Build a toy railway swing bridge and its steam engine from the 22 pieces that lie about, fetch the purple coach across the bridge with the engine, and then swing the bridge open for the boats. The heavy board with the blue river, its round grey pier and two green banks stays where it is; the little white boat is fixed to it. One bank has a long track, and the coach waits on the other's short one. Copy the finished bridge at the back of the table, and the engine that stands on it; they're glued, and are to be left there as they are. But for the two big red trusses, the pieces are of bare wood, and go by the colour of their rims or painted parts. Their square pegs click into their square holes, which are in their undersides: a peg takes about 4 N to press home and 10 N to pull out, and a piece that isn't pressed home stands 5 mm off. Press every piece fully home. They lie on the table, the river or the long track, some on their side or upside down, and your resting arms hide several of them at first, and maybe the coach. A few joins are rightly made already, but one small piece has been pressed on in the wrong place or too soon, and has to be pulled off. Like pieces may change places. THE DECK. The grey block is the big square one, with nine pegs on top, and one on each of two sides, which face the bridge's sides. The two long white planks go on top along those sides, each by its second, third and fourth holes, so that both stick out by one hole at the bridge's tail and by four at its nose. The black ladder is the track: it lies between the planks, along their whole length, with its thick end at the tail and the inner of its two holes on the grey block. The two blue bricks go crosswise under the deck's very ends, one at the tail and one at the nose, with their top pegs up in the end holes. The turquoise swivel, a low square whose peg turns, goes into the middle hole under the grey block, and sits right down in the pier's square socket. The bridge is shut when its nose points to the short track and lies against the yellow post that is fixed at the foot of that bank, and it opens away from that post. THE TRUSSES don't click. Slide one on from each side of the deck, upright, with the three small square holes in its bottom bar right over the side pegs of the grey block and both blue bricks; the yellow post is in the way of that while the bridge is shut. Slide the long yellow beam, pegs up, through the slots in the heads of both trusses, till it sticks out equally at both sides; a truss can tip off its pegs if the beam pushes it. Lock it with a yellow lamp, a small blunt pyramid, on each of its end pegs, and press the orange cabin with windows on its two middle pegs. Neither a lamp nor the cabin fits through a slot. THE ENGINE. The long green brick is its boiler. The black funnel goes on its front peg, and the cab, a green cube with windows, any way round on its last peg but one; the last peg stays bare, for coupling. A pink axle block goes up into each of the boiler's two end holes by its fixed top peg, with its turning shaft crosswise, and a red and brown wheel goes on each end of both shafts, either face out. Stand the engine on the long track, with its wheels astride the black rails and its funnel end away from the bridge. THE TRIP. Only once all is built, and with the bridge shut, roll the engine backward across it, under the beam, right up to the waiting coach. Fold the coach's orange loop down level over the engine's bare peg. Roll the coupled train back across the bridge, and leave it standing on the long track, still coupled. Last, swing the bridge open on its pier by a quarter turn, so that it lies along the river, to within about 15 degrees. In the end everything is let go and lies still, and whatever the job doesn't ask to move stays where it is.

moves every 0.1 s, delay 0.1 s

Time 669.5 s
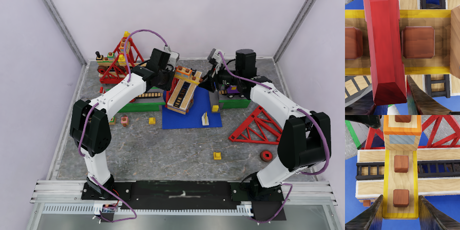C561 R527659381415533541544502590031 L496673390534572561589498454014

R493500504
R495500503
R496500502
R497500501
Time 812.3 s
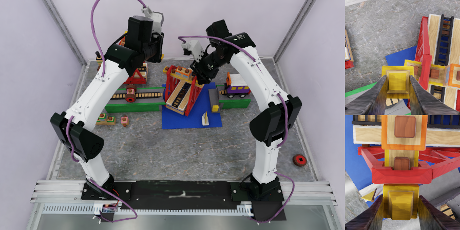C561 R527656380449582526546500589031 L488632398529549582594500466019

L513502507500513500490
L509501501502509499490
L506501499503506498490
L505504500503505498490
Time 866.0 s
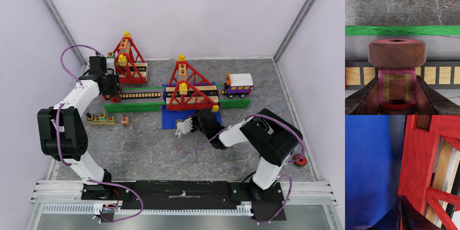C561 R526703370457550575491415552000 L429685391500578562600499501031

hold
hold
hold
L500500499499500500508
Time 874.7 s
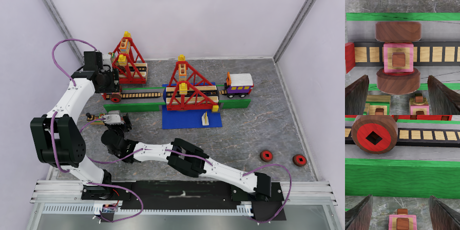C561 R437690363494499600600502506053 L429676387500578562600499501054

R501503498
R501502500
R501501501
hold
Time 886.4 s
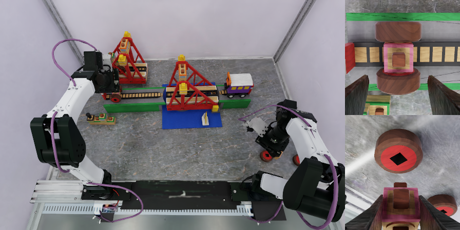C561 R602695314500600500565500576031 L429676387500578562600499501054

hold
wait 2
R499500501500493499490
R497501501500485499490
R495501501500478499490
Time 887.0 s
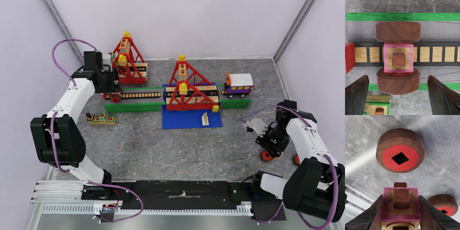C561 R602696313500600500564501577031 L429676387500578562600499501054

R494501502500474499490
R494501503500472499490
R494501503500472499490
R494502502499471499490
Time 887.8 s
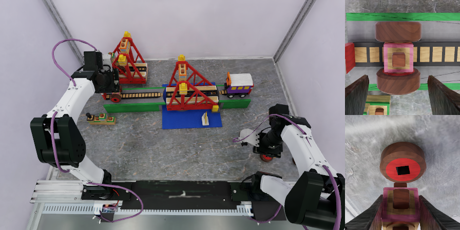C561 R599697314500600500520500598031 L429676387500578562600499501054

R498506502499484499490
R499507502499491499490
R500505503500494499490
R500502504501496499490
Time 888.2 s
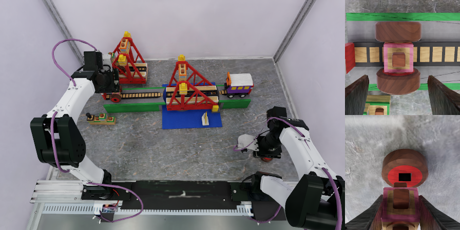C561 R598698313499600498506502600031 L429676387500578562600499501054

R500501505501497499490
R500501505
R500501505
R500501504
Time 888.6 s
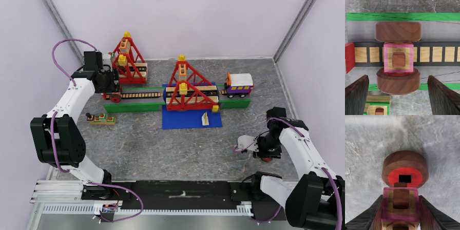C561 R598699313500600498504502600031 L429676387500578562600499501054

R500501503
R501501501
hold
hold
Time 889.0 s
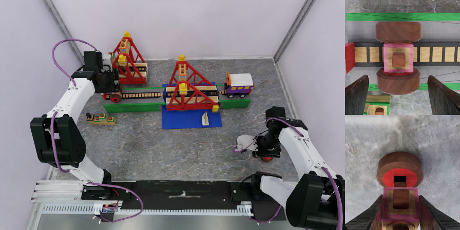C561 R598699314500600499502501600031 L429676387500578562600499501054

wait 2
R501502499
R502505499500502499490
R502506499
R502506500
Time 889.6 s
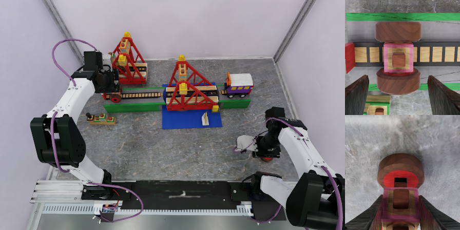C561 R598700314500600499502501600031 L429676387500578562600499501054

R502505501
R502505502
R502503501
R501502500
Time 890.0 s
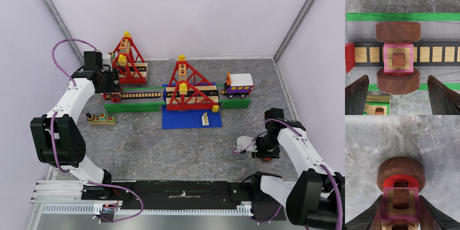C561 R598701314501600499502501600031 L429676387500578562600499501054

R500502499
R500502499
R500502498
R500502498
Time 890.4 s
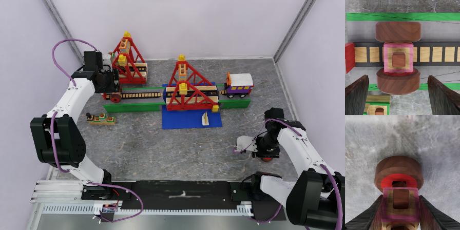C561 R598701314501600500502500600031 L429676387500578562600499501054

R500502498
R500502498
R500502498
R500502497
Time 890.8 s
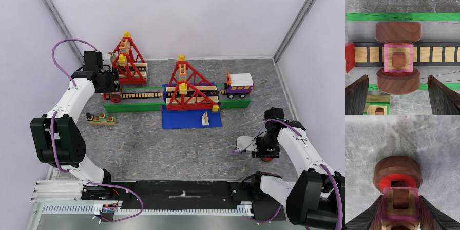C561 R598701314501600500502500600031 L429676387500578562600499501054

R500502497
R500502497
R500496499
R501489501500500500490
R500487500
R499485500500500500490
R499488501
R499492503
R500493504
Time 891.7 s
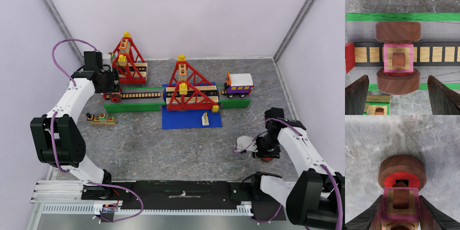C561 R598701313501600498502502600031 L429676387500578562600499501054

R500493504
R500493504
R500493504
R500493504
R500493504
R500493504
R500493504
R500495503
R500497501
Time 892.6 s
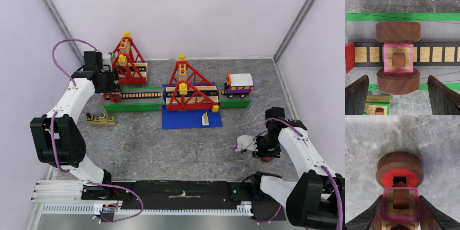C561 R598699314501600500503500600031 L429676387500578562600499501054

hold
hold
hold
hold
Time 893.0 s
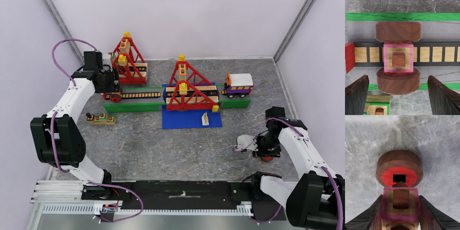C561 R598699314501600500503500600031 L429676387500578562600499501054

hold
R500503500
R499506500
R499507500
R500509499
R500510498
R501512497
R500512496
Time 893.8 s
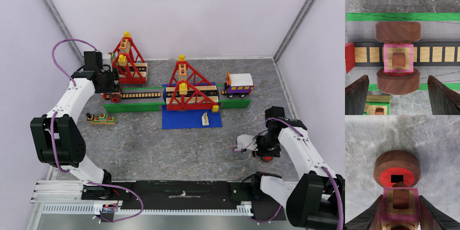C561 R598699315501600501503499600031 L429676387500578562600499501054

R500511496
R500510496
R500509496
R500509495
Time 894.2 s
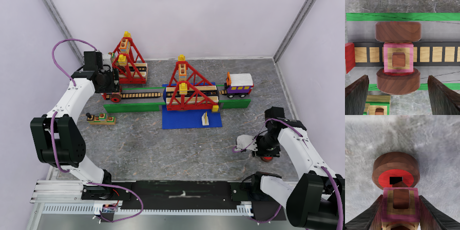C561 R598700315501600501503499600031 L429676387500578562600499501054

R500509495497501500490
R500508495
R501505497
R501503499
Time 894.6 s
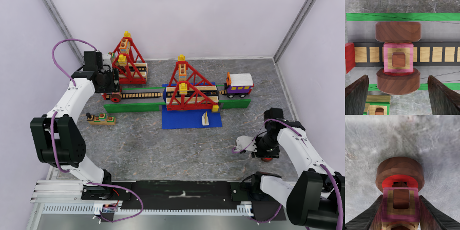C561 R598701314501600499503501600031 L429676387500578562600499501054

R500503499
R501496500
R502490502500501500490
R502488501
R502485502
R502490501
R502495501
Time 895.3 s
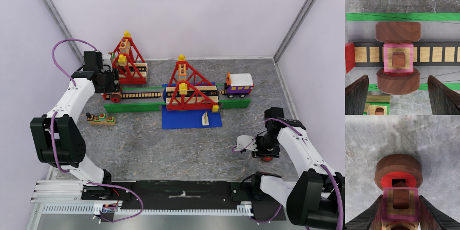C561 R598700314501600499503501600031 L429676387500578562600499501054

R502496501
R501496501
R501496501
R501496501
R502496501
R501496501
R501496501
R501496501
R501496501
R501496501
R501497502
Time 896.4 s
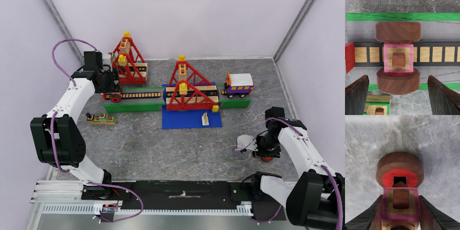C561 R598699314501600499504501600031 L429676387500578562600499501054

R500498502
hold
hold
hold
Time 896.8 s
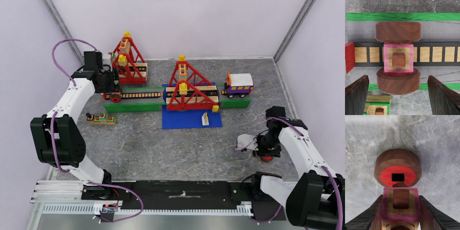C561 R599699314501600500504500600031 L429676387500578562600499501054

hold
R499499499
R498498498499498500490
R498500498
R499502499
R499502499
R499502500
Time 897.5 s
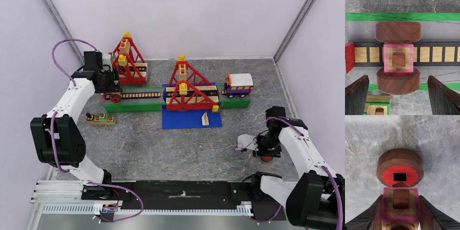C561 R599699314501600499504501600031 L429676387500578562600499501054

R499502500
R499502500
R499502500
R499502500
R499502499
R499502499
R499502499
R499502498
R500502498
R500502498
R500501498
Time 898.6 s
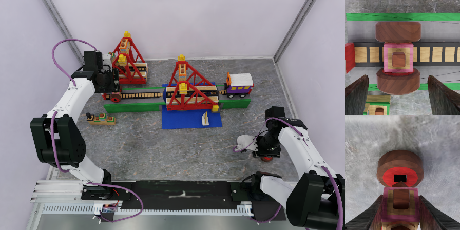C561 R598699314501600499503501600031 L429676387500578562600499501054

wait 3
R501503501
R502505502500501499490
R502506501
R502507502
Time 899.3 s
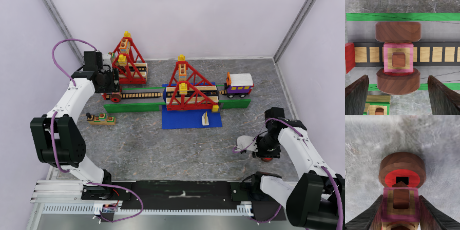C561 R598700313501600499503501600031 L429676387500578562600499501054

R502507502
R502507502
R502504502
R502503502
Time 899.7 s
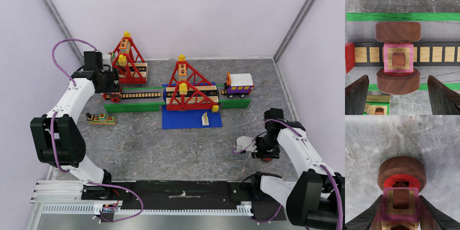C561 R598701313501600499503501600031 L429676387500578562600499501054

R502503502
R502503502
R502503502
R502503502
R502503502
R502503502
R502496502
R502490502
R501487501500500501490
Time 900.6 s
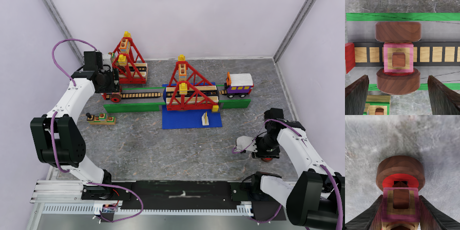C561 R598701314502600499503501600031 L429676387500578562600499501054

R500485503
R500490503
R501495503
R501496503
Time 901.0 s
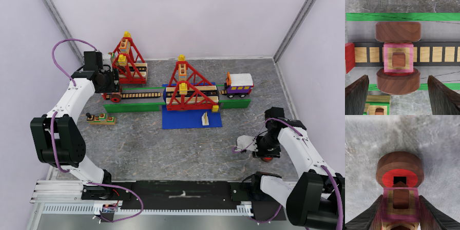C561 R599700314502600499502501600031 L429676387500578562600499501054

R501496503
R501496503
R501496503
R501496503
R501496502
R501496503
R500496502
R500497501
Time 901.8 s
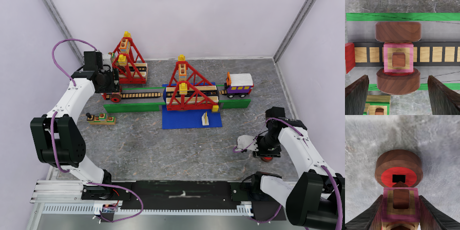C561 R599699314502600500503500600031 L429676387500578562600499501054

R499499500
hold
hold
hold
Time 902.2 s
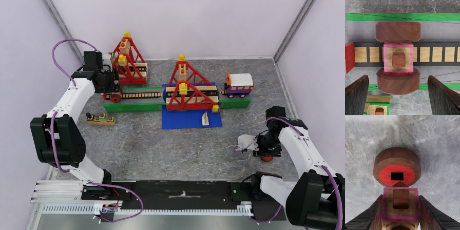C561 R599699315502600500503500600031 L429676387500578562600499501054

hold
R497499499
R496497498
R496499498
R497501499
R497502500
R498503499
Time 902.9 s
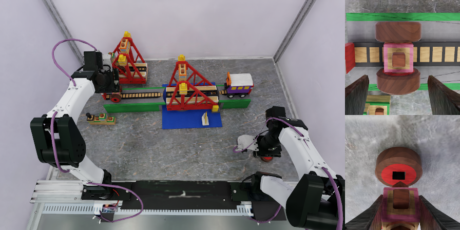C561 R599698314502600500502500600031 L429676387500578562600499501054

R498503499
R498503499
R498503499
R498503499
R498503499
R498502499
R499502498
R499502498
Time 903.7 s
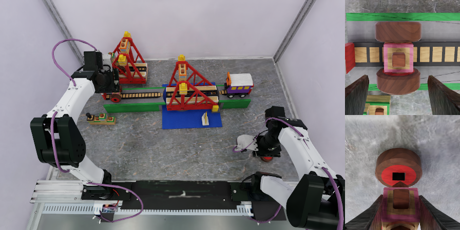C561 R598698314502600500503500600031 L429676387500578562600499501054

R499502498
R500502498
hold
hold
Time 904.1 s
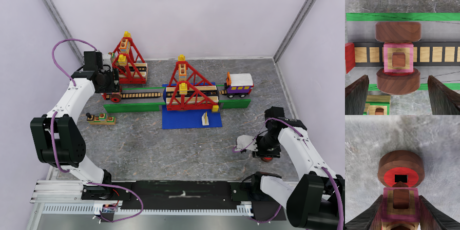C561 R598699314502600499503501600031 L429676387500578562600499501054

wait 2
R500502502
R500505503
R500506503
R500507502
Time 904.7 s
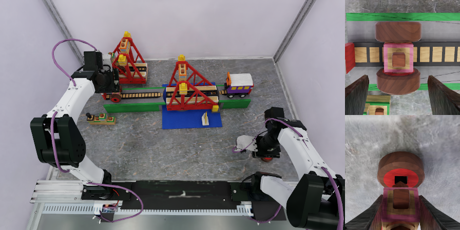C561 R598699314502600499503500600031 L429676387500578562600499501054

R500507502
R501507501
R501505501
R501504501
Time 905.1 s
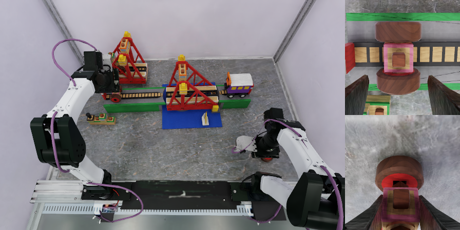C561 R598701314502600500503500600031 L429676387500578562600499501054

R501503501
R500503500
R500502500
R500502499
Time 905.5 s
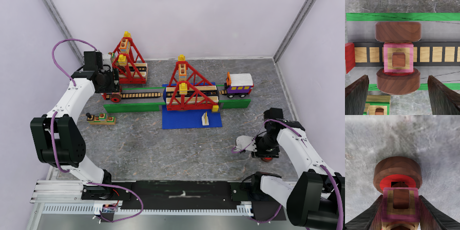C561 R598701314502600500503500600031 L429676387500578562600499501054

R500502499
R500502499
R501496501
R502489502500500500490
R502487500
R502485501500501499490
R502489501
R502494501
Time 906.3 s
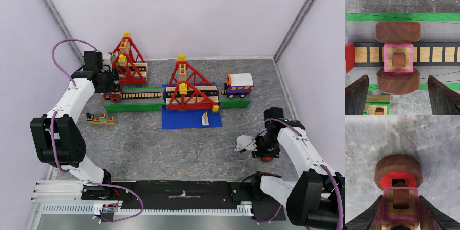C561 R598700314502600499503500600031 L429676387500578562600499501054

R502495502
R502495502
R502495502
R502495502
R502495502
R502495502
R502495502
R502496502
R502497501
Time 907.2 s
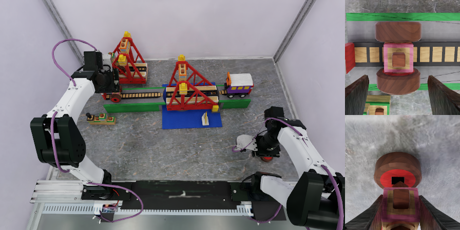C561 R598699315502600500503500600031 L429676387500578562600499501054

R501498500
hold
hold
hold
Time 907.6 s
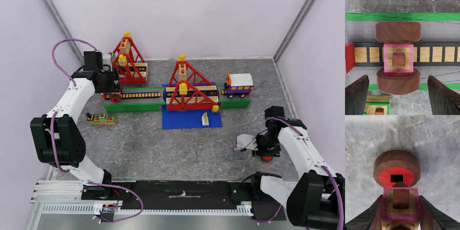C561 R598699315502600500504500600031 L429676387500578562600499501054

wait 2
R501499499
R501498497499499500490
R501499497
R501502498
R500503499
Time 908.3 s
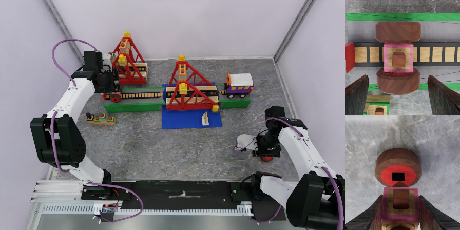C561 R598698314502600500504500600031 L429676387500578562600499501054

R500503499
R500503499
R500503499
R500503499
R500503499
R500503499
R500503499
R500503499
R500502498
R500503498
R500503497
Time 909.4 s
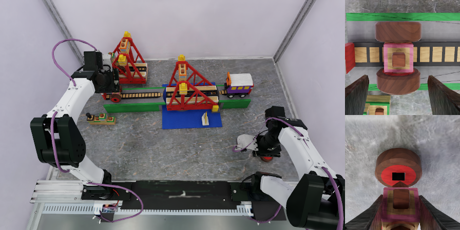C561 R598698314502600500503500600031 L429676387500578562600499501054

R500502497
R500501498
hold
hold
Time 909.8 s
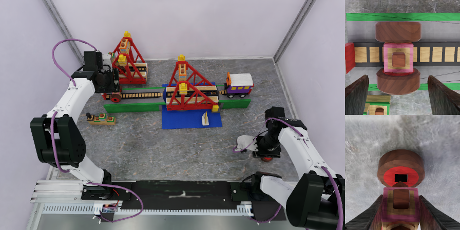C561 R598699314502600499503501600031 L429676387500578562600499501054

R499503501
R499505502
R499507502
R499506503
R500505504
R500504504
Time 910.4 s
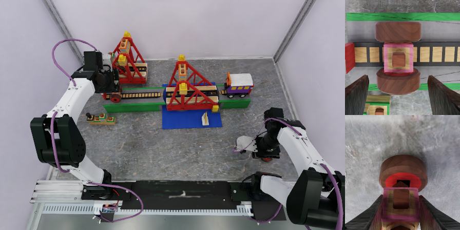C561 R598701313501600497503503600031 L429676387500578562600499501054

R500503503
R499502502
R499502502
R499502502
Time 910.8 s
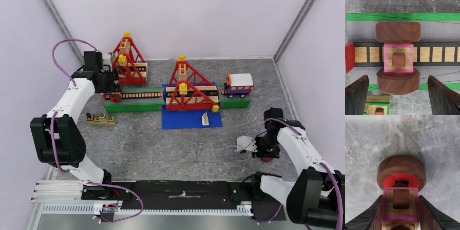C561 R599701314502600498503502600031 L429676387500578562600499501054

R499502502
R499502502
R499502502
R499502502
R500496502
R501489502
R500487502
R498485502
R498488503
R499492503
R499493503
R499493503
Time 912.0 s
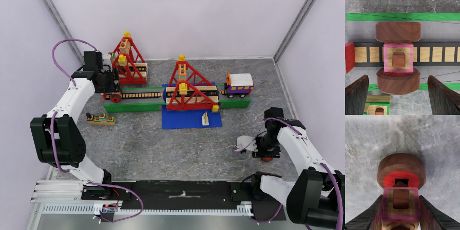C561 R599701314502600498503502600031 L429676387500578562600499501054

R499493503
R499493503
R499493503
R499494503
R499495502
R500498500
hold
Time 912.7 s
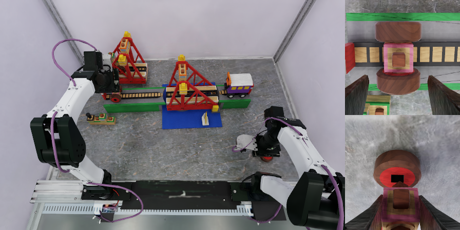C561 R598699315503600499503501600031 L429676387500578562600499501054

hold
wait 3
R500498499
R500497498
R500499498
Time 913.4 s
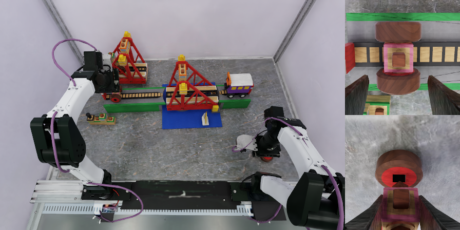C561 R598699314502600499503501600031 L429676387500578562600499501054

R500502498
R500503499
R500503499
R500503499
R500503499
R500503499
R500503499
R500503499
R500503498
R500503498
R500503497
R500503497
R500502498
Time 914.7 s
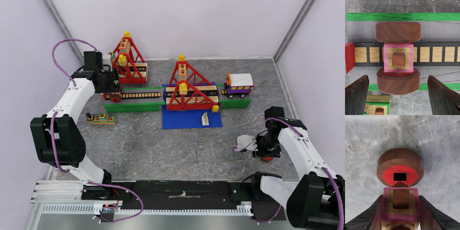C561 R598699314502600499503501600031 L429676387500578562600499501054

hold
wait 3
R499503501
R499505502
R500506503
